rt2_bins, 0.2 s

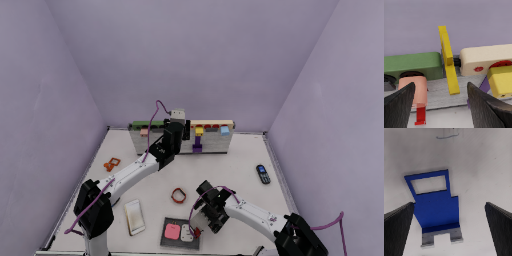R 214 -146 50, 8 12 -99, 72 68 14, 86. L 510 30 302, 98 -6 -17, -6 -100 0, 64. Camera -46 -24 880, 69 -1 -72, 1 -100 3

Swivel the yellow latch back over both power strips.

0 127 127 125 127 128 131 0 129 128 127 128 128 128 68
